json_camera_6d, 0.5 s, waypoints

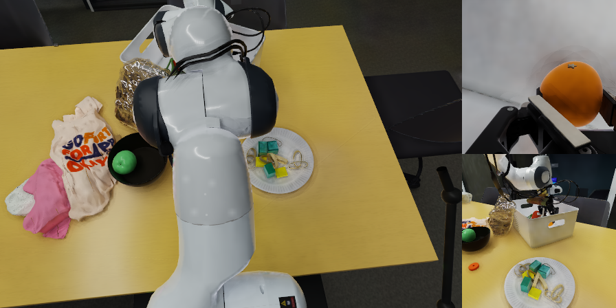R -63 -323 1040, 7 31 95, -99 -6 9, 60. Camera 820, 0 -47 -88
{"arm": {"position": [-0.063, -0.323, 1.040], "rotation": [-0.083, 0.948, -0.306, -0.994, -0.057, 0.091], "gripper": 0.060}}

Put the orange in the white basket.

{"arm": {"position": [-0.060, -0.332, 1.066], "rotation": [-0.101, 0.956, -0.277, -0.990, -0.070, 0.122], "gripper": 0.026}}
